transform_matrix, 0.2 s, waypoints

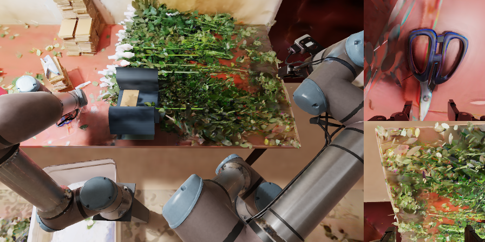R 378 -365 1214, 50 -1 -87, 1 100 -1, 88. L 450 685 838, 27 21 -94, -60 80 0, 48. Camera -127 3 1795, 47 2 -88, 4 -100 0
right matrix: -0.867 0.005 0.499 0.378 -0.002 1.000 -0.014 -0.365 -0.499 -0.013 -0.867 1.214; gripper: 0.088
left matrix: -0.752 -0.599 0.274 0.450 -0.563 0.800 0.206 0.685 -0.343 0.001 -0.939 0.838; gripper: 0.048

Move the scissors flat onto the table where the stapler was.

left matrix: -0.752 -0.600 0.272 0.449 -0.564 0.800 0.204 0.683 -0.340 0.000 -0.940 0.833
